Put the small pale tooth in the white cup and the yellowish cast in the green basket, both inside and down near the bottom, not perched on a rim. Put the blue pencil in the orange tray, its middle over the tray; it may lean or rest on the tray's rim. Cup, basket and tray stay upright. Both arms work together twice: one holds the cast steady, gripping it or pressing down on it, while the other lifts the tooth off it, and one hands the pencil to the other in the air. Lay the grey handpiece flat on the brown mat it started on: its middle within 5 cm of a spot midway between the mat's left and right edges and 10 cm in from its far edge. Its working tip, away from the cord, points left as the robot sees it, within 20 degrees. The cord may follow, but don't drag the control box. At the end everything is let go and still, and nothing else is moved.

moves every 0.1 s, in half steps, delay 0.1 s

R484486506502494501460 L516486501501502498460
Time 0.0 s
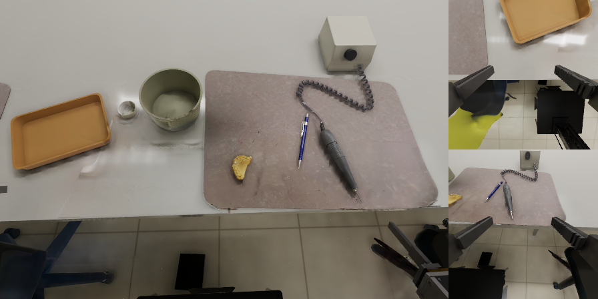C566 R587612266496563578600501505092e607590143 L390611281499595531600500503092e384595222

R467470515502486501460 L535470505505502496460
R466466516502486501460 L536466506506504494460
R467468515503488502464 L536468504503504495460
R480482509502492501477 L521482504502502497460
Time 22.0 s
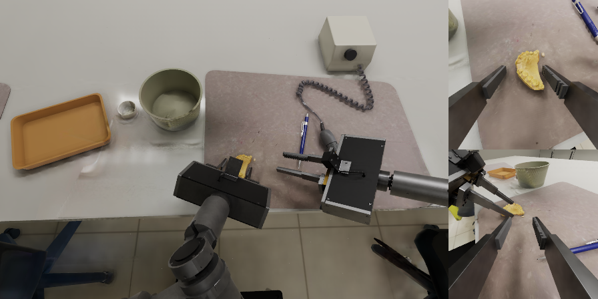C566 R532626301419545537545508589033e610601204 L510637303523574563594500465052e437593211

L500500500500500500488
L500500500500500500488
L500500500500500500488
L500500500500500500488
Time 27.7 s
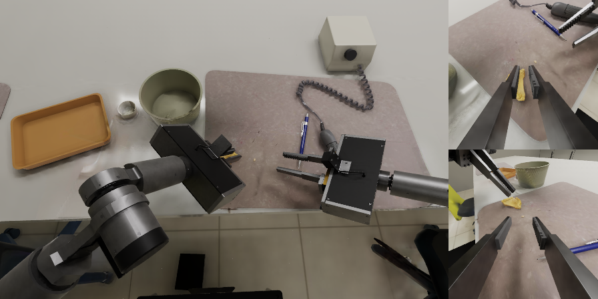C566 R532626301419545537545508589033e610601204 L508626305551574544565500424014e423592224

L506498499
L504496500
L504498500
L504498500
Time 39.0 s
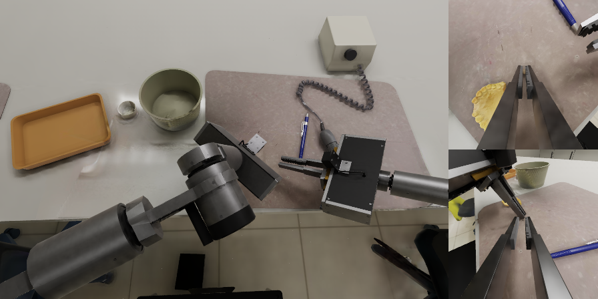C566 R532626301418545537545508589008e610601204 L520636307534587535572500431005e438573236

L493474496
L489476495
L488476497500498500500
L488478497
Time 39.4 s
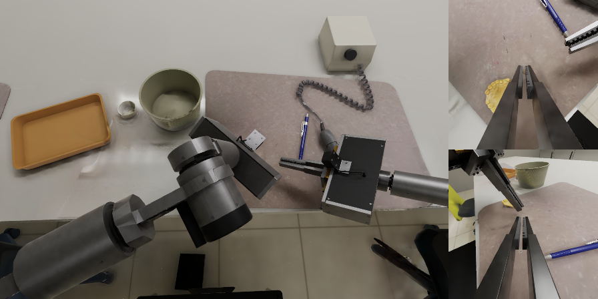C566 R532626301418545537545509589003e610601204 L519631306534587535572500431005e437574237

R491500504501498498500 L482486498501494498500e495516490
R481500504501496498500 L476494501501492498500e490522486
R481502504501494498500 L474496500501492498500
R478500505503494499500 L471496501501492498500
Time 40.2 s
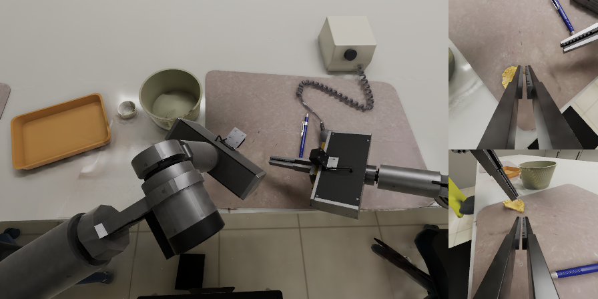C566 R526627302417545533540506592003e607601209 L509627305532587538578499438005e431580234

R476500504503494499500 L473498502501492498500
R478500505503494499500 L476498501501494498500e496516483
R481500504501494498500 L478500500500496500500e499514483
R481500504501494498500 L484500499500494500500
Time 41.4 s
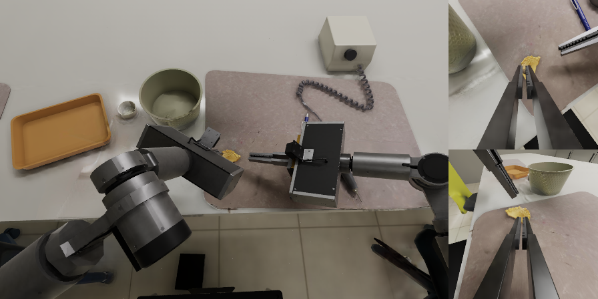C566 R516627304415546526530503595003e601600217 L499626306529586543584498446005e427586230

R492500502503498499500
R493500503 Le508504491
R494500501500498500500 Le508504491
R494500501
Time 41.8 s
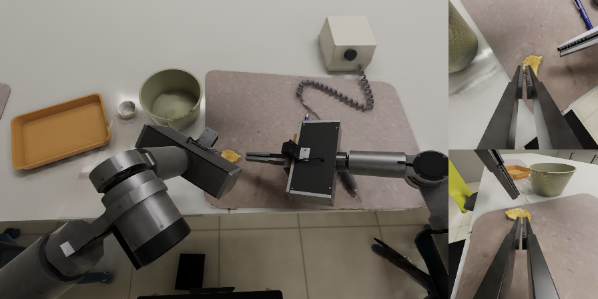C566 R514627304415546525529502596003e600600218 L498626306529586543585498447005e427587229

R494500501
R494500501501498498500
R494500501
R494500501
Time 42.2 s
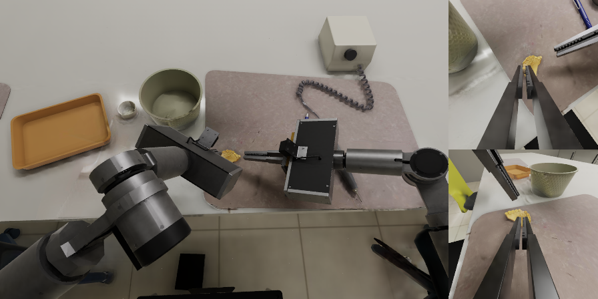C566 R513627305415547524528502596003e599600219 L498626306529586543585498447005e428587229

R496500500500498500500
R496500500
R494500501
R494500501
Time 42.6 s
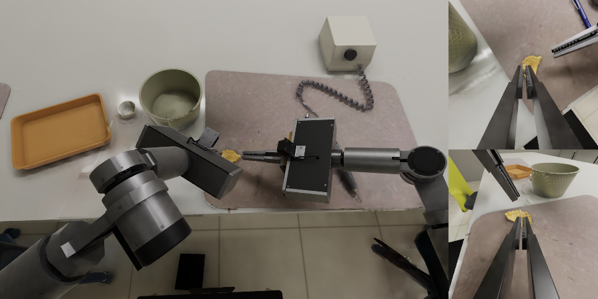C566 R512627305415547523527501596003e599599220 L498626306529586543585498447005e428587229

R494500501502498501500
R496500502
R497500501
hold
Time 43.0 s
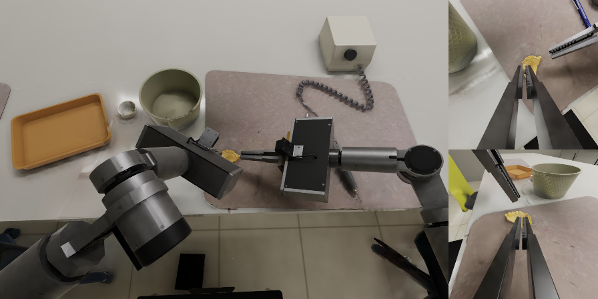C566 R511627305414546523526501597003e598599221 L498626306529586543585498447005e428587229

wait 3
R488508504e491498506
R466526509e474498512
R461528509e469500511
R482512503e484498506
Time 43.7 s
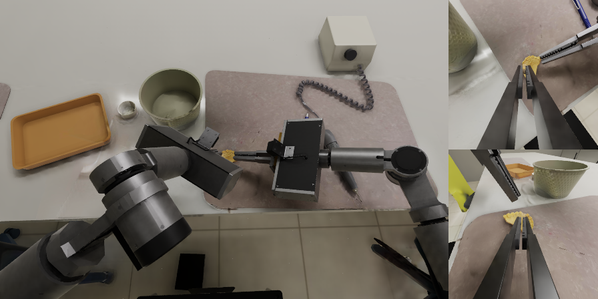C566 R506631306414546522526501597003e595599222 L498626306529586543585498447005e428587229

R496502500
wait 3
R500502500
R502506501
R503506499
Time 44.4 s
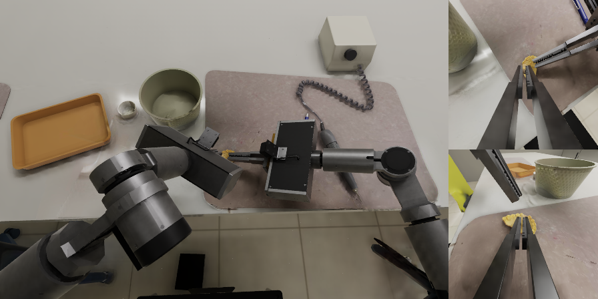C566 R504632306414546522525501597003e593599222 L498626306529586543585498447005e428587229

R501504498
R500506500
R502508501
R503506499
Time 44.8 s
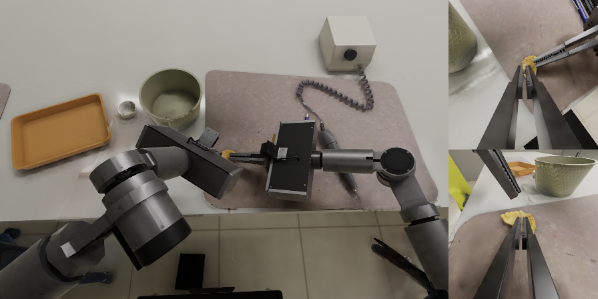C566 R505633306414546522525501597003e593599222 L498626306529586543585498447005e428587229

R503506499
R501506498
R501506498
R501508498
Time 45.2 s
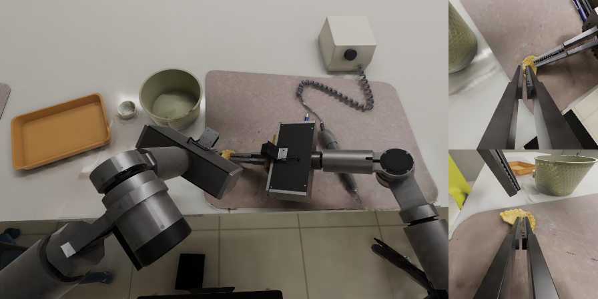C566 R505634306414546522525501597003e593599222 L498626306529586543585498447005e428587229

R503508499
R500500500
R500500500
hold
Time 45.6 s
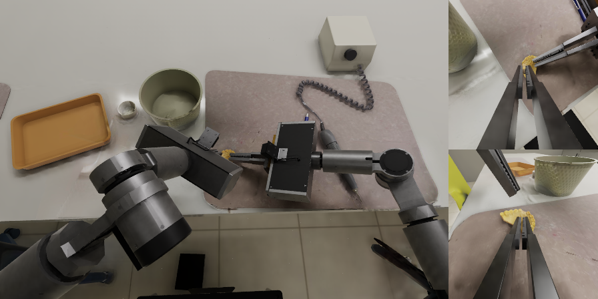C566 R505634306414545522525501597003e593599222 L498626306529586543585498447004e428587229

hold
L504508505e497498505
L513524513e493492515
L515528514e495490516
L506512509e497494508
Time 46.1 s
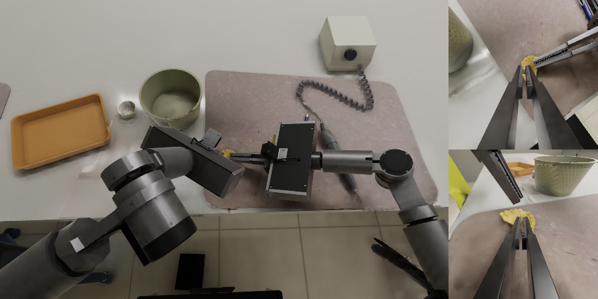C566 R505634306414545522525501597003e593599222 L499629307529586542585498447004e427586230

hold
hold
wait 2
L502506504e498498503
L505518510e494492513
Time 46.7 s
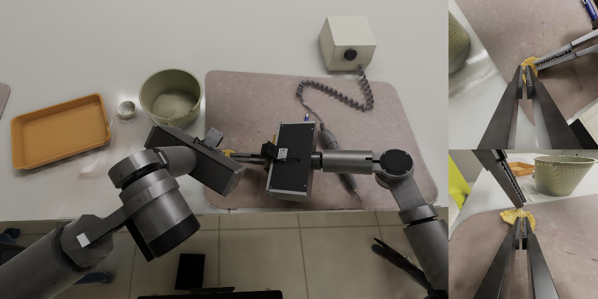C566 R505634306414545522525501597003e593599222 L500630308529586542585498447004e427585231

L506520513e492490516
L503510507e497494508
hold
hold
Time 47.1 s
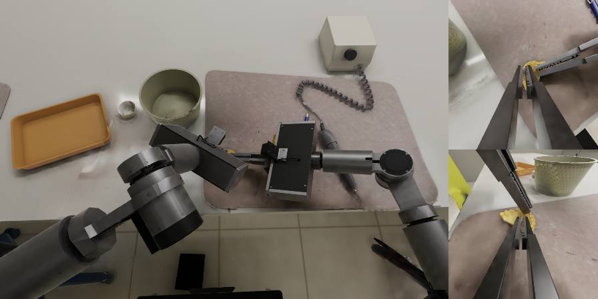C566 R505634306414545522525501597003e593599222 L501633310529585543585498447004e426584233

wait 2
L500500500e500500500
L499500494e496500502
L500500493e493500503
Le496500502
hold
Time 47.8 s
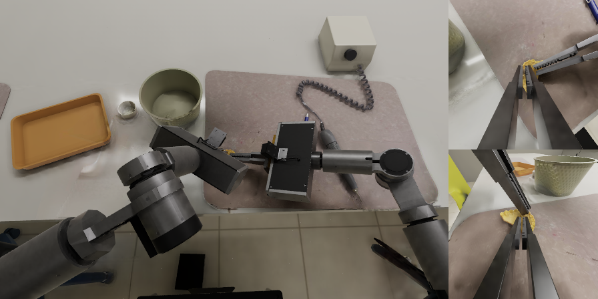C566 R505634306414545522525501597003e593599222 L502633309529585543584498446004e425584234

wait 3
L499500502e499500502
L496500502e495498504
L494500501e495498504
Le496500502
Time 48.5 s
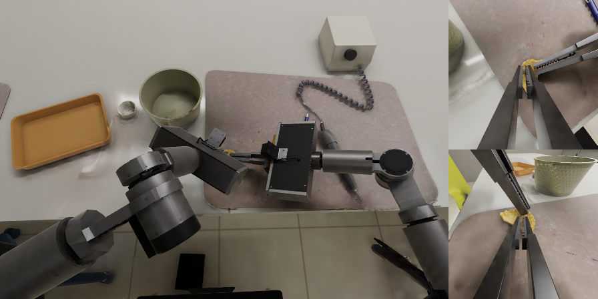C566 R505634306414545522525501597003e593599222 L501633309530585543584498446004e425584234

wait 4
Le500500500
L497500501e499500502
Le496500502
Le499498502
hold
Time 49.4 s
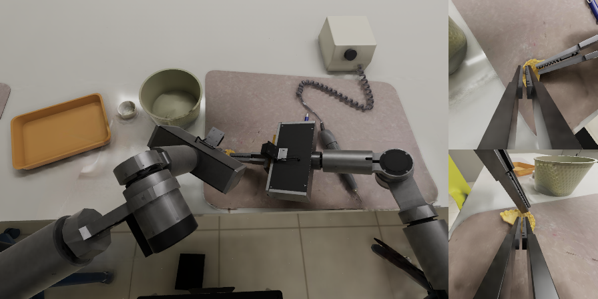C566 R505634306414545522525501597003e593599222 L501633310529585543584498446004e424584234

hold
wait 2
L500500500502500501505
L500500500502500501505
hold
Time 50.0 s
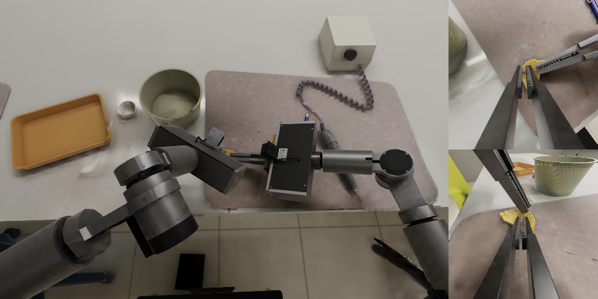C566 R505634306414545522525501597003e593599222 L501633310529585543584498446007e424584234

hold
hold
hold
hold
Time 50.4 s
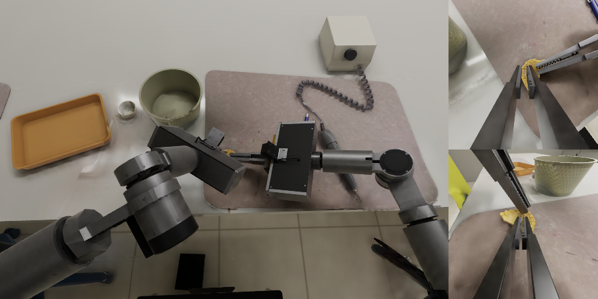C566 R505634306414545522525501597003e593599222 L501633310529585543584498446008e424584234

hold
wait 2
L494490494500500500505
L491478487500500500505
L488470478
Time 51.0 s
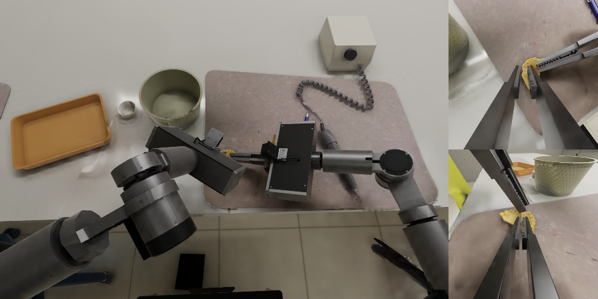C566 R505634306414545522525501597003e593599222 L500631309529585543584499446011e423584234

L482468469e508520472
L487484482e513516475
L497500493
hold
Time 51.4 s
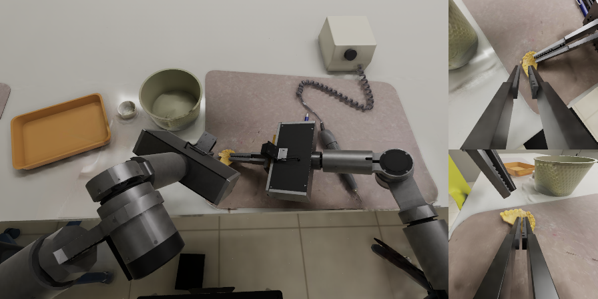C566 R505634306414545522525501597003e593599222 L497627304528585543585499447012e424587230

hold
R503500499
R507500497
R507500497
R507500497
R507500497
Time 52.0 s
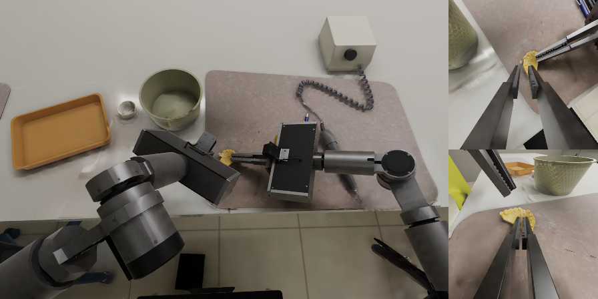C566 R506634306414545523526500597003e593600221 L497627304528585543585499447012e424587230

R504502498
R503500499
R506500499
R507500497
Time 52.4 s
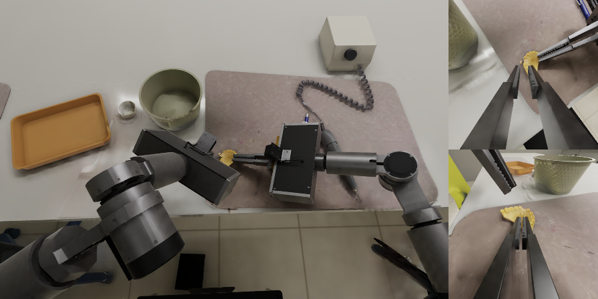C566 R507634306414545523526500597003e594600221 L497627304528585543585499447012e424587230

R507498497
R507500497
hold
hold
